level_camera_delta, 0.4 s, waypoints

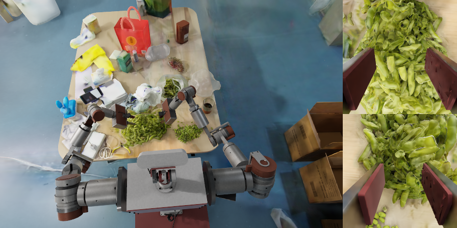R -86 1244 611, -45 89 -8, -19 -1 98, 35. L -282 1232 598, 62 77 11, 18 0 -98, 47. Camera 1369, -1 89 46, 100 2 0

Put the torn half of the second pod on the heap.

R617496483499500499505 L494487491499500507504
